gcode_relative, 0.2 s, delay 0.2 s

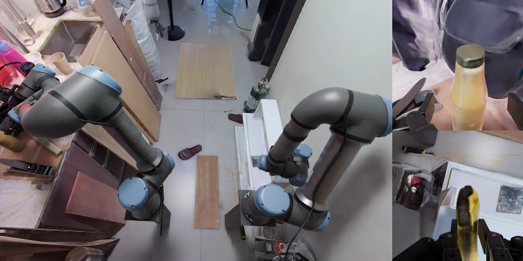R 232 -471 -279, -1 1 -100, 96 26 -1, 26. L 228 856 135, -75 54 -39, 59 81 -1, 83. Camera -148 29 839, 50 1 -87, 4 -100 1

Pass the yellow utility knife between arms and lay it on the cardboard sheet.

T1 G91 G1 X0.0 Y-0.1 Z-0.9 A0.0 B0.0 C0.0 S0.0
T2 G91 G1 X-0.1 Y0.2 Z-0.4 A0.0 B0.0 C0.0 S83.8
